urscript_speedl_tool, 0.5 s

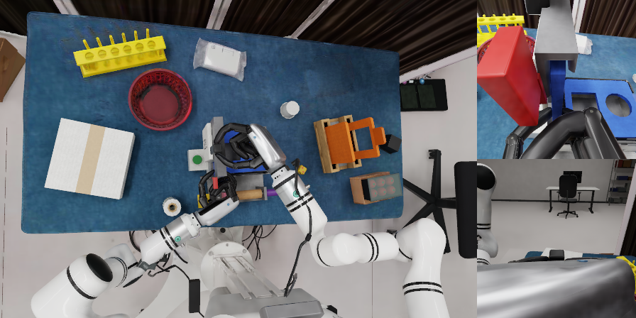R 125 655 63, -98 17 -9, -9 -1 100, 18, tips -9 99 114, -28 115 144, -26 72 85, -38 80 64, -56 81 57. L 150 796 24, -3 56 83, 100 -6 7, 8, tips 19 99 104, 47 114 133, 41 79 83, 54 82 67, 68 86 54. Camera 949, 25 97 6, 97 -25 0

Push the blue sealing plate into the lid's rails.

speedl(in_tool([0.001, 0.003, -0.003, -0.01, 0.00, -0.01]), a=5) # right
rq_move(144) # right
set_thumb([0.000, 0.000, 0.000]) # right
set_index([0.000, 0.002, 0.001]) # right
set_middle([0.000, 0.000, 0.000]) # right
set_ring([0.000, 0.000, 0.000]) # right
set_little([0.000, 0.000, 0.000]) # right
speedl(in_tool([0.004, 0.000, 0.006, 0.00, -0.01, 0.00]), a=5) # left
rq_move(181) # left
set_thumb([0.000, 0.000, 0.000]) # left
set_index([0.000, 0.002, 0.001]) # left
set_middle([0.000, 0.000, 0.000]) # left
set_ring([0.000, 0.000, 0.000]) # left
set_little([0.000, 0.000, 0.000]) # left
